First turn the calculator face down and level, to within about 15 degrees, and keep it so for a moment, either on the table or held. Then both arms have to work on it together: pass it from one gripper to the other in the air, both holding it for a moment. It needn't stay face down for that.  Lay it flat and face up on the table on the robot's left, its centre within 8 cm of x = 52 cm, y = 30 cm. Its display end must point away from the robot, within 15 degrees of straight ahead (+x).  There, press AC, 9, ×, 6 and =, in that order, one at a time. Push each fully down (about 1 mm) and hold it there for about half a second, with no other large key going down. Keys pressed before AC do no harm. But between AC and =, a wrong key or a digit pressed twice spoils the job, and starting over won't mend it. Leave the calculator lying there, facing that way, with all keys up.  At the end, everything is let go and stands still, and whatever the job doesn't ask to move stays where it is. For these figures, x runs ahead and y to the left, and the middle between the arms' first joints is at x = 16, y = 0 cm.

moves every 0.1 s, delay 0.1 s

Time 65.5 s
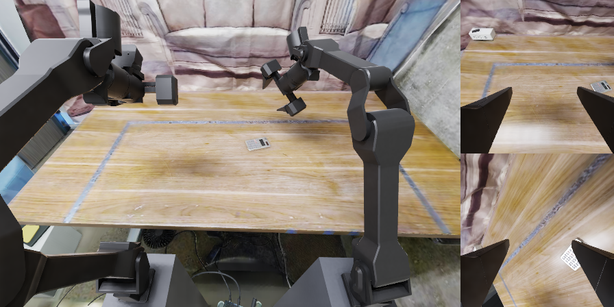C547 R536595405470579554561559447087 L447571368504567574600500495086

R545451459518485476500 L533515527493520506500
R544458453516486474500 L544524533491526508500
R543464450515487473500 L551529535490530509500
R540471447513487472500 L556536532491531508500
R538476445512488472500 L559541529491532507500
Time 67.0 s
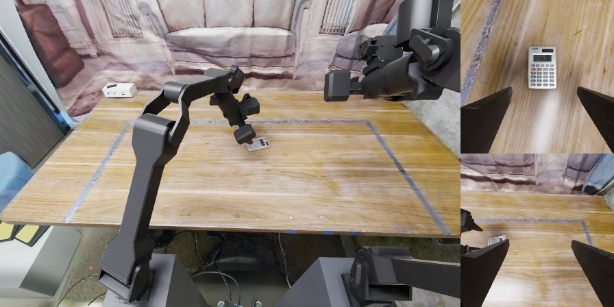C547 R571568361502564577600499498087 L513624388544589511526499403086

hold
hold
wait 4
L502504501501500500494
L504509502500500500494
L507518502
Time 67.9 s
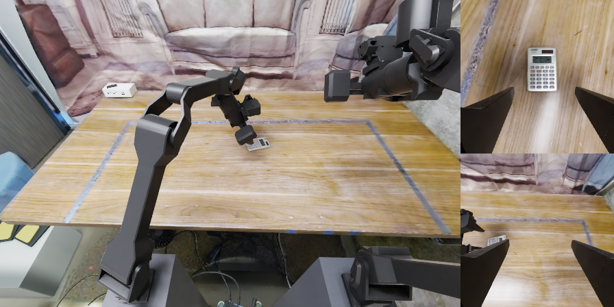C547 R571568361502564577600499498087 L513625388544589511526500403080

L509521503
L507520502
L504517502
L502513501
L501510500
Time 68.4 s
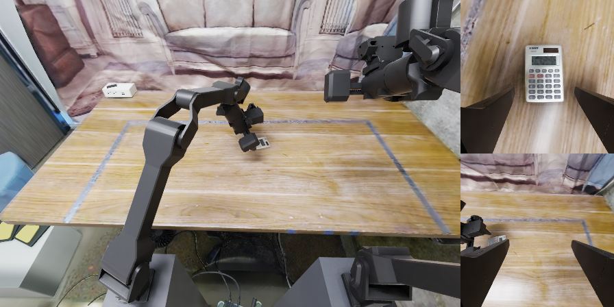C547 R571568361502564577600499498087 L516635389544589511525499403080

L501506499
L501504499
L499503499
hold
L500501500500500500467
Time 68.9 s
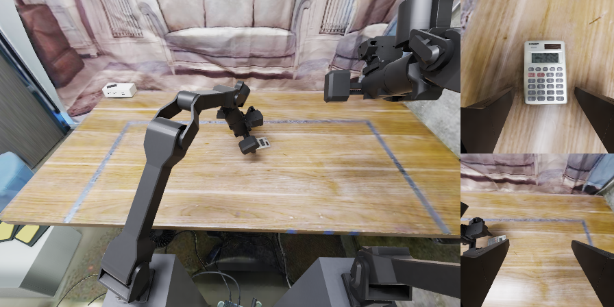C547 R571568361502564577600499498087 L516637389544589511525499403080

L500500500500500500467
L501500499500500500480
L500500500500500500494
L499500500500500500494
L500499500501500500494
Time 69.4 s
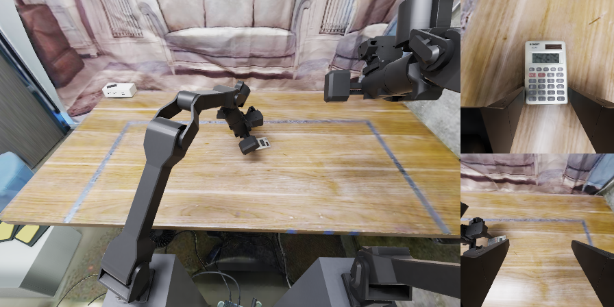C547 R571568361502564577600499498087 L516637389544589511525500403053

L500500500500500500504
hold
hold
hold
hold
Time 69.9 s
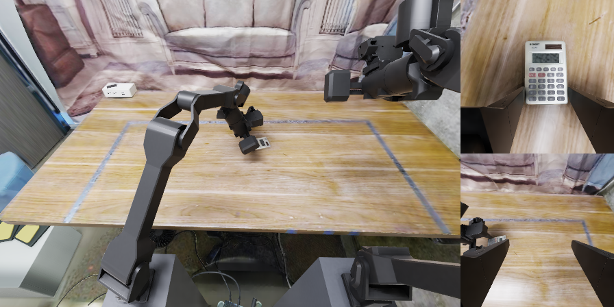C547 R571568361502564577600499498087 L516637389544589511525500403053

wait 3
L500494500
L501489500
L500480499
L499473498
L495474490
L492478484
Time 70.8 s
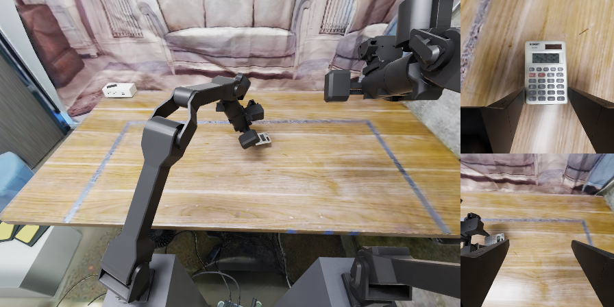C547 R571568361502564577600499498087 L516628388544589511525499403053

L486488472
L482494464500500499500
L479499457
L477503453499500499500
L477506450
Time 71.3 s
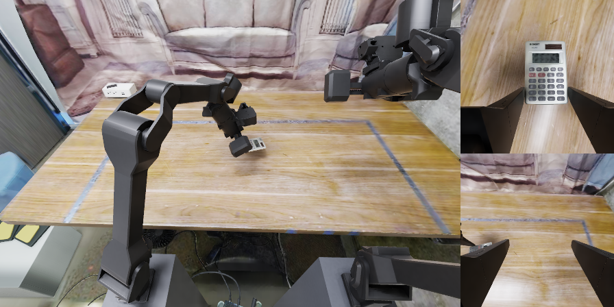C547 R571568361502564577600499498087 L506624369544589511526499403053

L477508449
L480510459
L485510468500500499500
L492511482
L497512492
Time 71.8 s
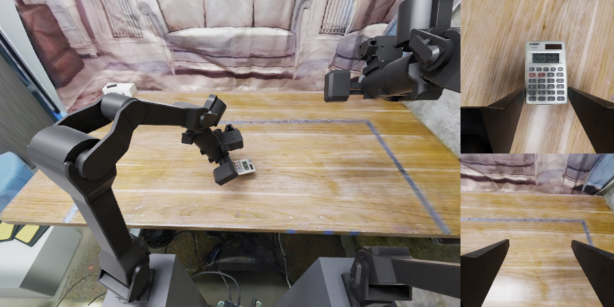C547 R571568361502564577600499498087 L497628350545589510526498403053

L499513499
L501514500
L501515500
L501514500
L500511500
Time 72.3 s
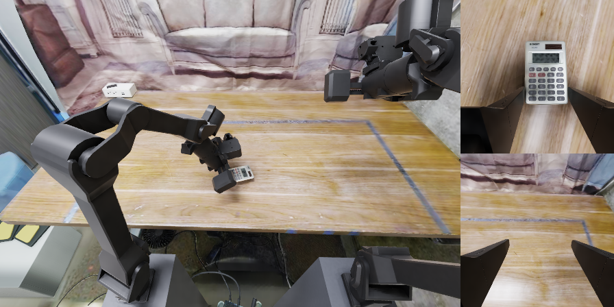C547 R571568361502564577600499498087 L497635350545588511526498403053

L500508500
L500504500
hold
hold
hold
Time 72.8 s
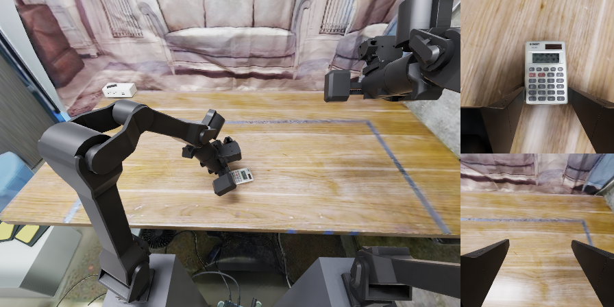C547 R571568361502564577600499498087 L497637350545588511526498403053

L500500500500500500520
L500501500499500500520
L500501500499500500512
hold
hold
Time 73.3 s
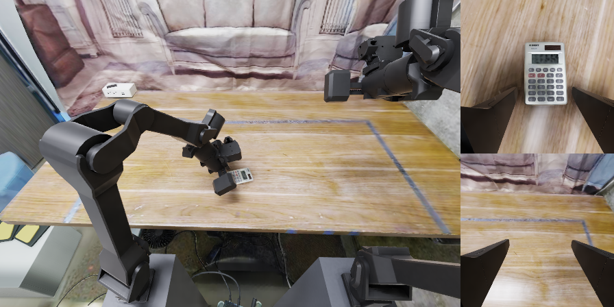C547 R571568361502564577600499498087 L497637350546588510526498403072

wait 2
L500495500
L500489500
L501482500
L501477500
L500479500
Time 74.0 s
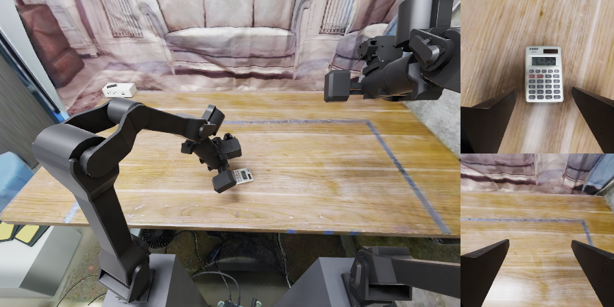C547 R571568361502564577600499498087 L497632350545589510526498403072

L500484500
L500492500
L500496500
hold
hold
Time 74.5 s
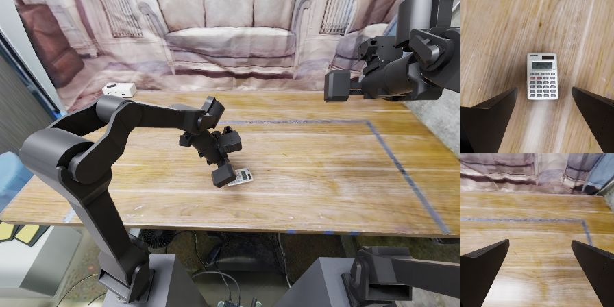C547 R571568361502564577600499498087 L497627350545588510526498403072

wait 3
R496503502499501503500 L498496503501497500514
R493507504497502506500 L495492507502494500514
R481516508492504514500 L486484514502488500506
R474524511489506520500 L479476519503483499500
R460535511483510527500 L468464524505475498500
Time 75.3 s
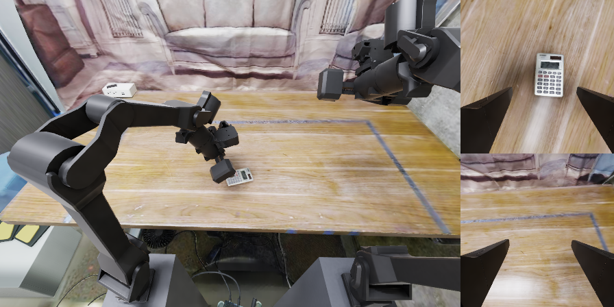C547 R565574364495570571598516491087 L493621355544588520539501408086

R452542511478514530500 L461457527507470498500
R446547507473519530500 L455450524508466496500
R444549502470521529500 L452448520508465495500
R443550495467523525500 L450447514508466493500
R444551490465525521500 L448446509509465493500
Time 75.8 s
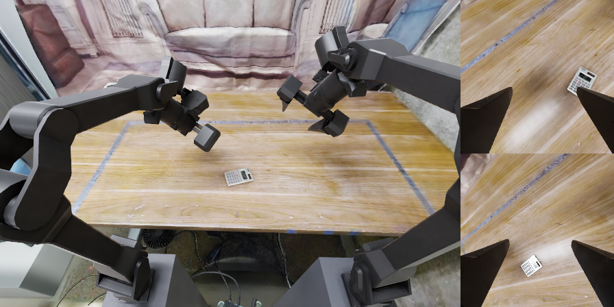C547 R538597366474588539571545446087 L471596367528580552583507444086

R447550484465527515500 L448448502510466492500
R449549480465527511500 L450449497511468492500
R458541479469524506500 L458458493509474492500
R466535480473521503500 L467466491508478493500
R478523485482514501500 L477477493506485496500
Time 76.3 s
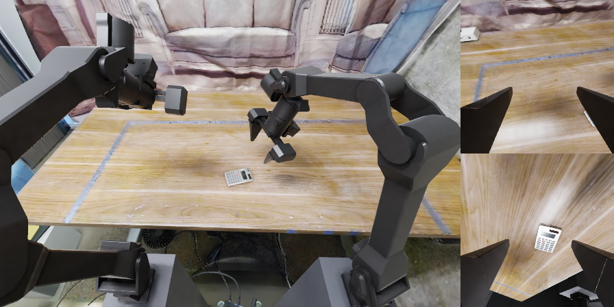C547 R514618357468595500532511406087 L449574366506568573600500492086

R485516489488510500500 L486486495504491497500
R493507495494504500500 L493494498501496499500
R498502498 L498499499
hold
hold
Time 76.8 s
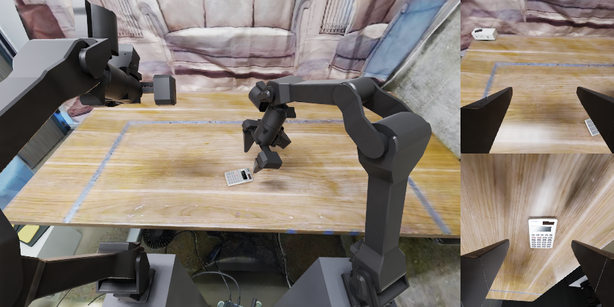C547 R510622354467594493523501403087 L445570365501565576600498501086

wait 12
R498505500500500500493
R496511499500499500493
R496520497
R494524495500498500500
R495523496
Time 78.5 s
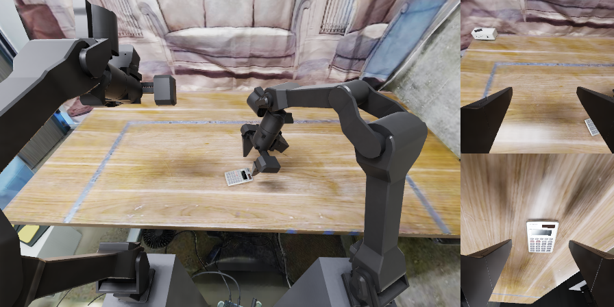C547 R509629353467594492525501403079 L445570365501565576600498501086

R497520498
R498515499
R499511500
R500507501
R500505500
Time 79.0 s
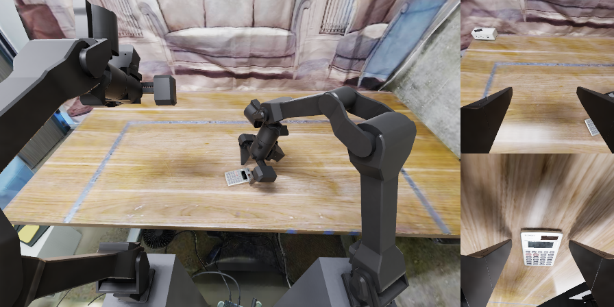C547 R508636352467594492526501403079 L445570365501565576600498501086

R500502500
hold
R500500500500499500467
R500500500500499500467
R500500501500500500481
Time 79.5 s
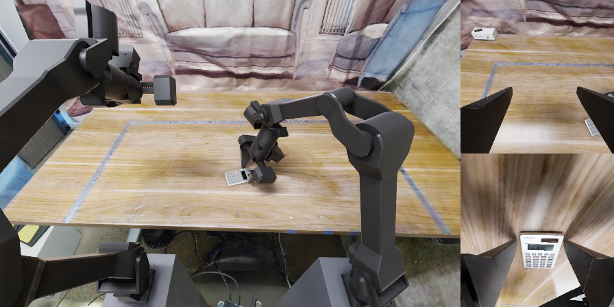C547 R508637352468594491526500404053 L445570365501565576600498501086

R500499501501500500494
R500500500500500500494
R500501499500500500494
R500500500500500500504
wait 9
R499494500500500500490
R499489501500500500504
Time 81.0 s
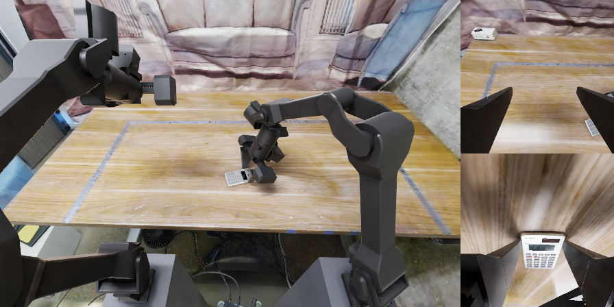C547 R508636352468594491526500404053 L445570365501565576600498501086

R499478502
R499470502
R498464505503499501500
R497465508505498502500
R492471520511495503490
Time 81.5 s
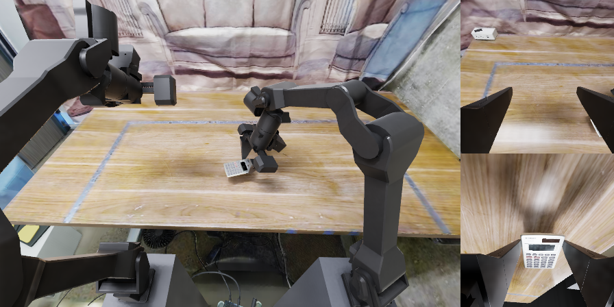C547 R507624353467594493527502404053 L445570365501565576600498501086

R489479528515493504490
R484484543522490506504
R481487552527489507500
R476480564535487507500
R474473570540486506500
